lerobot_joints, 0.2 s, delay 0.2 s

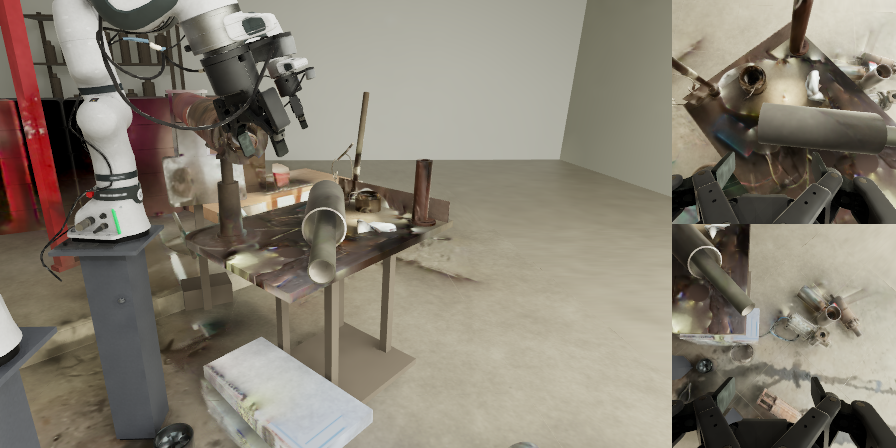R joints 25 -22 -17 -140 0 137 -37, 503 -226 348, 31 15 -94, 68 -72 11, 89. L joints 12 -8 9 -132 -10 143 25, 545 495 317, 36 0 -93, 5 -100 2, 89. Camera 592 -945 471, 4 95 -32, 100 -4 0
{"right_j1.pos": 24.7, "right_j2.pos": -22.4, "right_j3.pos": -17.1, "right_j4.pos": -140.2, "right_j5.pos": -0.1, "right_j6.pos": 137.4, "right_j7.pos": -37.4, "right_grip.pos": 100, "left_j1.pos": 12.2, "left_j2.pos": -8.0, "left_j3.pos": 8.8, "left_j4.pos": -131.6, "left_j5.pos": -10.0, "left_j6.pos": 142.6, "left_j7.pos": 24.6, "left_grip.pos": 100}

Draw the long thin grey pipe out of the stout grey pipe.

{"right_j1.pos": 30.8, "right_j2.pos": -11.4, "right_j3.pos": -20.8, "right_j4.pos": -133.4, "right_j5.pos": 8.9, "right_j6.pos": 139.4, "right_j7.pos": -51.2, "right_grip.pos": 100, "left_j1.pos": 10.1, "left_j2.pos": 1.0, "left_j3.pos": 6.1, "left_j4.pos": -123.9, "left_j5.pos": -7.2, "left_j6.pos": 142.7, "left_j7.pos": 16.1, "left_grip.pos": 100}
